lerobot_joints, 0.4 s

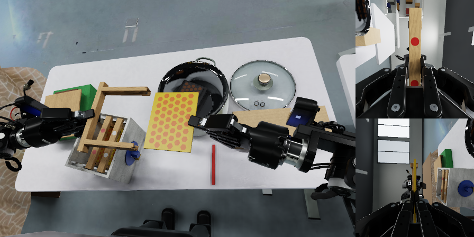R joints 8 -61 69 103 -25 49 7, 322 -145 340, 32 94 -9, 1 -10 -100, 4. L joints -47 55 -11 -93 37 -37 -44, 337 105 318, 27 -96 8, 0 9 100, 21. Camera 166 -195 726, 38 20 -90, 10 -98 -18
{"right_j1.pos": 7.7, "right_j2.pos": -60.7, "right_j3.pos": 69.0, "right_j4.pos": 103.2, "right_j5.pos": -25.1, "right_j6.pos": 48.9, "right_j7.pos": 7.3, "right_grip.pos": 5, "left_j1.pos": -47.0, "left_j2.pos": 55.0, "left_j3.pos": -11.4, "left_j4.pos": -92.5, "left_j5.pos": 36.7, "left_j6.pos": -36.7, "left_j7.pos": -44.4, "left_grip.pos": 24}

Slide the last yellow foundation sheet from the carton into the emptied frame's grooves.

{"right_j1.pos": 10.4, "right_j2.pos": -59.2, "right_j3.pos": 66.8, "right_j4.pos": 104.8, "right_j5.pos": -23.2, "right_j6.pos": 45.9, "right_j7.pos": 4.4, "right_grip.pos": 0, "left_j1.pos": -47.0, "left_j2.pos": 55.0, "left_j3.pos": -11.4, "left_j4.pos": -92.5, "left_j5.pos": 36.7, "left_j6.pos": -36.7, "left_j7.pos": -44.4, "left_grip.pos": 0}
